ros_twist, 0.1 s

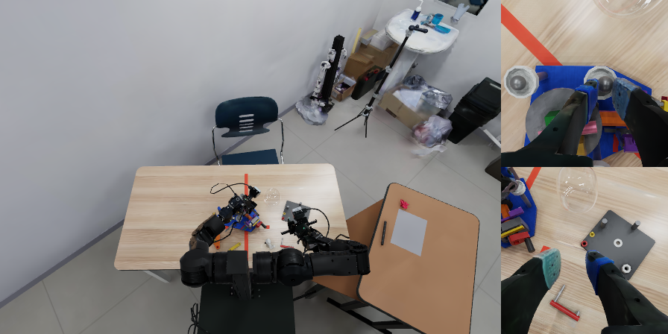R 262 -215 208, 73 25 -64, 33 -95 0, 20. L 381 -37 93, 35 -36 -87, -71 -71 1, 13. Camera -172 -30 1359, 53 0 -85, -1 -100 -1

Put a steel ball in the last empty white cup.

right_twist: {linear: {x: 0.000, y: 0.000, z: 0.000}, angular: {x: 0.00, y: 0.00, z: 0.00}}
right_gripper: {position: 0.021}
left_twist: {linear: {x: 0.001, y: 0.009, z: -0.006}, angular: {x: 0.00, y: -0.02, z: 0.05}}
left_gripper: {position: 0.000}
